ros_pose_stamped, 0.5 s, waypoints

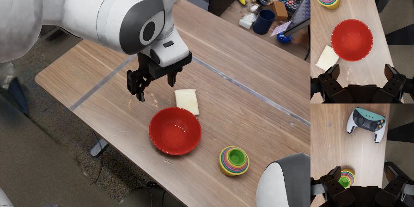R 396 -144 234, 3 -2 -100, -100 -1 -3, 85. L 439 243 220, -8 -14 -99, -94 33 3, 85. Camera 139 20 782, 41 31 -86, 62 -79 1
right_pose: {position: {x: 0.3958, y: -0.1437, z: 0.2341}, orientation: {x: -0.712, y: 0.702, z: -0.018, w: 0.007}}
right_gripper: {position: 0.0849}
left_pose: {position: {x: 0.4389, y: 0.2430, z: 0.2200}, orientation: {x: 0.577, y: -0.812, z: 0.033, w: 0.074}}
left_gripper: {position: 0.0850}

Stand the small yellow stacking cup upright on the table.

right_pose: {position: {x: 0.4805, y: -0.0227, z: 0.1239}, orientation: {x: -0.707, y: 0.707, z: 0.001, w: 0.002}}
left_pose: {position: {x: 0.5929, y: 0.2390, z: 0.0966}, orientation: {x: 0.426, y: -0.890, z: 0.055, w: 0.156}}
